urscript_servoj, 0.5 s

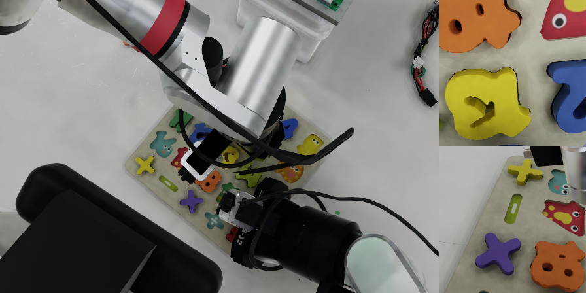R joints -35 -49 58 -94 74 -36 -2, 201 -28 20, -11 82 -57, 99 14 1, 0. L joints -89 29 -93 -81 -110 -62 19, 314 22 19, 1 1 -100, 19 98 1, 27. Camera 148 -45 826, 15 10 -98, 54 -84 0
servoj([-0.6122, -0.8489, 1.0047, -1.6352, 1.2829, -0.6370, -0.0320]) # right
rq_move(255) # right
servoj([-1.5489, 0.5022, -1.6247, -1.4182, -1.9151, -1.0888, 0.3331]) # left
rq_move(173) # left

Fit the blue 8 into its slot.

servoj([-0.6108, -0.8523, 1.0085, -1.6323, 1.2869, -0.6355, -0.0278]) # right
servoj([-1.5461, 0.5001, -1.6241, -1.4129, -1.9158, -1.0872, 0.3350]) # left
rq_move(129) # left
